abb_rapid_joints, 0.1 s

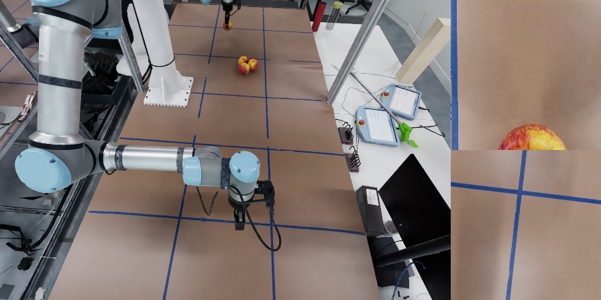R joints 90 -98 99 -90 131 -4, 434 -837 203, -1 -5 -100, 8 -100 5, 88. L joints -53 -65 -104 -133 -125 -48, 313 682 82, 0 1 -100, -3 -100 -1, 70. Camera 399 -1114 996, -2 57 -82, 100 6 1
T_ROB_R: MoveAbsJ [89.9,-97.6,98.8,-90.5,131.1,-4.2], vmax, fine, tool0;
T_ROB_R: g_MoveTo 87.6;
T_ROB_L: MoveAbsJ [-52.6,-64.9,-104.3,-133.4,-124.5,-47.6], vmax, fine, tool0;
T_ROB_L: g_MoveTo 70.2;

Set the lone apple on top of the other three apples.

T_ROB_L: MoveAbsJ [-53.6,-64.5,-105.3,-132.2,-124.9,-46.6], vmax, fine, tool0;
T_ROB_L: g_MoveTo 30.2;
